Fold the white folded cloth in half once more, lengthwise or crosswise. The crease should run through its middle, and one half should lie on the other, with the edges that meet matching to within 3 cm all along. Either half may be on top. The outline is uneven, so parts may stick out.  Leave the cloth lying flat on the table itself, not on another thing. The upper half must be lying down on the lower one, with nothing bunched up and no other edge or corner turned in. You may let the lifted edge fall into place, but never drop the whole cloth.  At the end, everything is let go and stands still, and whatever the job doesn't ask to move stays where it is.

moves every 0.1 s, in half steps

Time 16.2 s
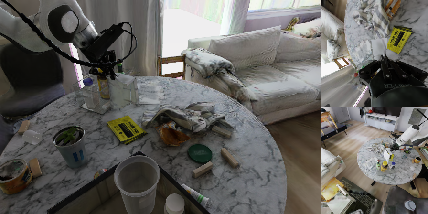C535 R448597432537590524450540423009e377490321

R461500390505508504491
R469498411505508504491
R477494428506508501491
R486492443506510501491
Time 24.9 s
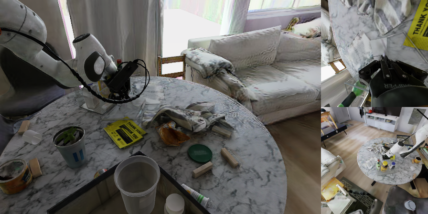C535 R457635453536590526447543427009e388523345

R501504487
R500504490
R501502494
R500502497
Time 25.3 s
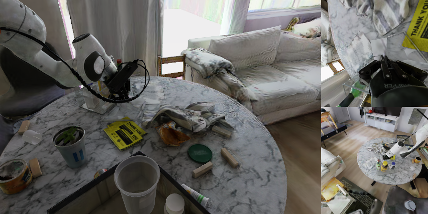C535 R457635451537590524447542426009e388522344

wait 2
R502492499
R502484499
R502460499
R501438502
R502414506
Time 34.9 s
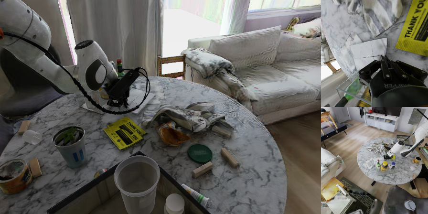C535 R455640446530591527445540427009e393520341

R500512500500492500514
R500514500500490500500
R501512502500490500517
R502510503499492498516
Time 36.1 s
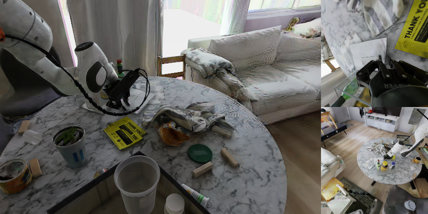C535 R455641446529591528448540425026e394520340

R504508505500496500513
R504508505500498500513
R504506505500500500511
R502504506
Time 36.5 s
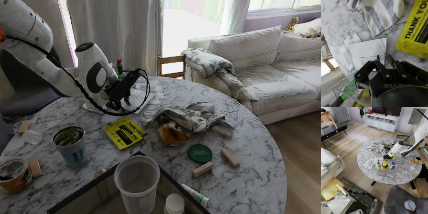C535 R455641445529591528449540424039e394521340

R503504508
R503504508
R503504508
R503502508
R503502508
R503502508
R503502508
R503502508
R503502508
R502502506
R501502504
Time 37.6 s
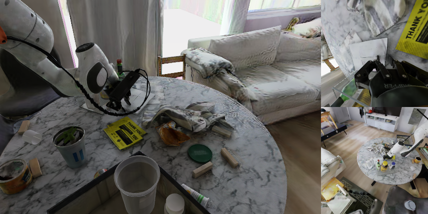C535 R455641446529591529449540424039e394521341

hold
hold
hold
hold
R498506501500500500460
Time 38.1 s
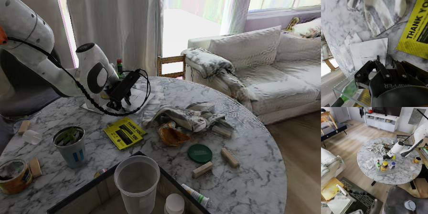C535 R455642446529591529449540424038e394522341

R500512500500500500460
R500514500500500500463
R500514500500500500473
R501510502500500500483
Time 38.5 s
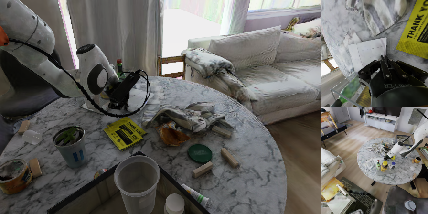C535 R455643446529591529448540424011e394522341

R500508500500500500488
R500500500500500500488
R499492498500500500488
R500472500
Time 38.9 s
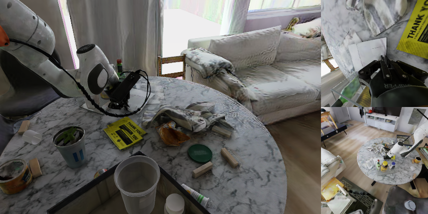C535 R455643447529591529448540424011e394522341

R499450498
R498418497
R496392491498502501490
R493374480497504502490
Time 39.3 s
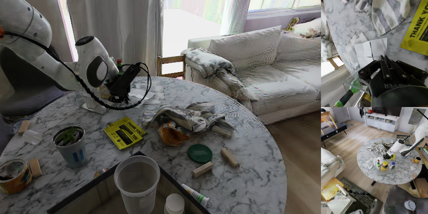C535 R456633450530590531449542425011e393519339

R487366469494506502490
R481372457494506502490
R475382446494506505490
R470400440494506505490
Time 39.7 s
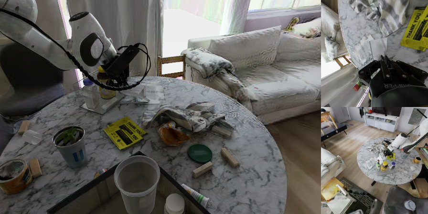C535 R456614450531590531447543427011e390509335

R471414434494504505490
R473434436494504505490
R475446439494504505490
R477462445492502503490
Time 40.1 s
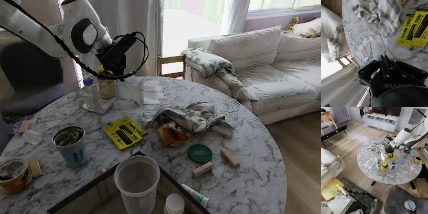C535 R454604446531590530446542427011e388502330

R479474451494502502490
R484484457495502504490
R486492461
R488494467
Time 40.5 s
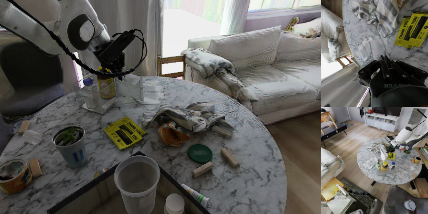C535 R454602444531590529446542427011e387499328

R489496468
R489494471
R489494471
R490494470
R490494470
R490494470
R490494470
R489494471
R490494473
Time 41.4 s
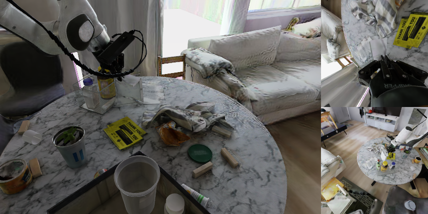C535 R453602442530591528445541427011e386499327

R493492480
R494496485
R496498488
R496500491
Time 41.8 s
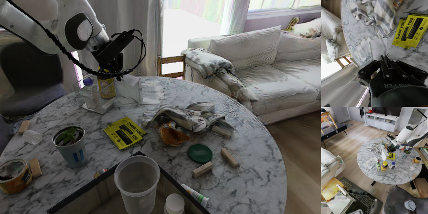C535 R452602441530591528445541427011e386498326

R498500491
R497498492
R498498491
R497498492
R498498491
R497498492
R498498491
R497498492
R498498491
R500500500
R505500506
R515506531
R525510554
R539524583
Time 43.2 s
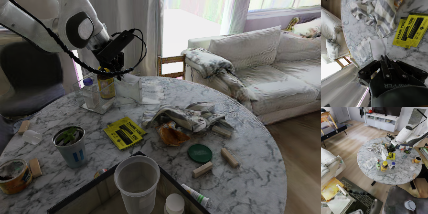C535 R453601443530591527444540427011e387500328

R547540604502500499490
R553558615505500496490
R553570620511500494490
R551578619514500492490
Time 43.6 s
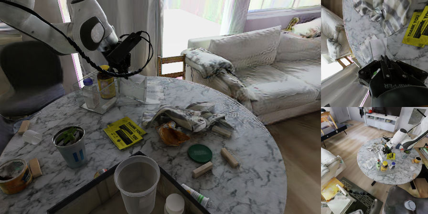C535 R459607455530591529444542428011e391511335

R551580619517498490490
R551580619522498486490
R551580619524500485490
R549574610524500485490
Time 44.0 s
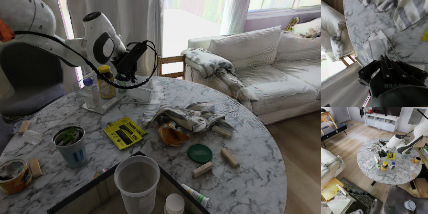C535 R464618468532587537446549432011e395528343

R546566606523500483490
R536548590519500486490
R529532576517500485490
R518516559512500489490
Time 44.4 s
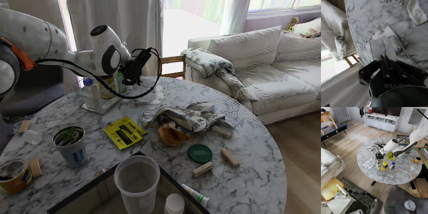C535 R469626477534584543447555436011e397544347

R510504544509500488490
R505500531506500491490
R502500523502500493490
R499502518502500493490
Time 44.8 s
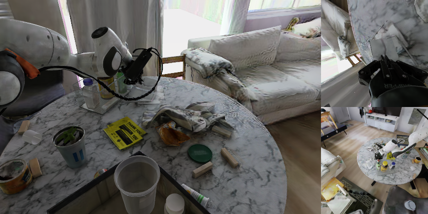C535 R470625480536582545447558437011e397550347

R499504516500500493490
R495506514500498493490
R495506514498498494490
R497506512498498494490
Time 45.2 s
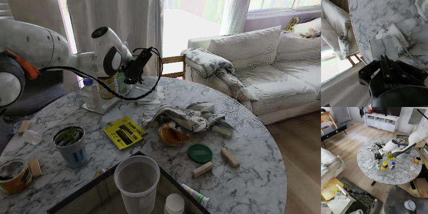C535 R470625480536582545448558438011e397550347

R497506512
R496508511
R494508512
R494508512
R494508512
R494508512
R496508511
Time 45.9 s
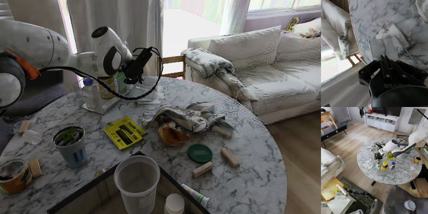C535 R470625480536582545448558437011e396551348

R496508511
R496506511
R499502508
R502500509
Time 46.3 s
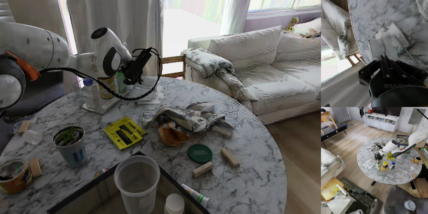C535 R469626480536582545448558437011e396552348

R502498509
R500500507
R500500507
R500500507
R500500507
R500500507
R500502507
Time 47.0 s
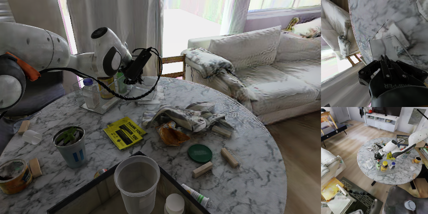C535 R470626481536582545448558437011e396552348

R500502507
R499502506
R499500506
R501500504
R501498504
R501500504
R501500504
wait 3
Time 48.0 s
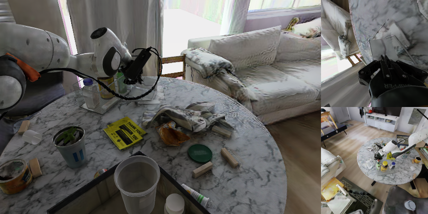C535 R470626481537581545449558437010e396553348

hold
hold
hold
hold
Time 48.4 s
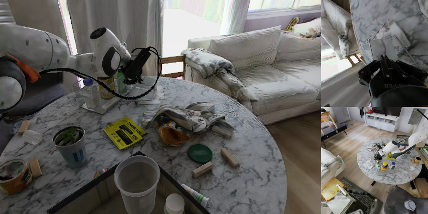C535 R469626482538581545450559436010e395554348

hold
hold
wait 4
R497502492
R496502488
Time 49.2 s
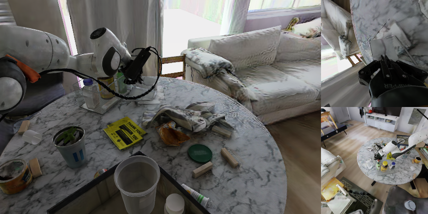C535 R470626482538581545450559436010e395554348

R490506473
R482506459498502501490
R476504443495502504490
R470500433492500503490
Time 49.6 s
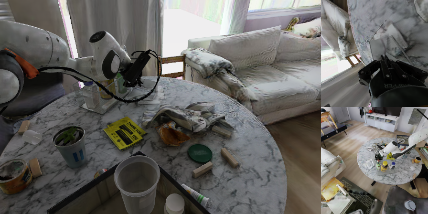C535 R469629479538581544449558437010e396549348

R465496426491500504490
R462496421491500504490
R458496416489500506490
R455498416489498506490
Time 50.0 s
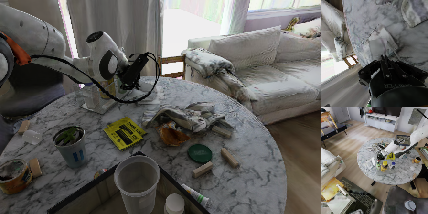C535 R466630471536584541448554434010e395539346

R454498414488498507490
R454496414486498505490
R455498416486498505490
R455500416486498505490
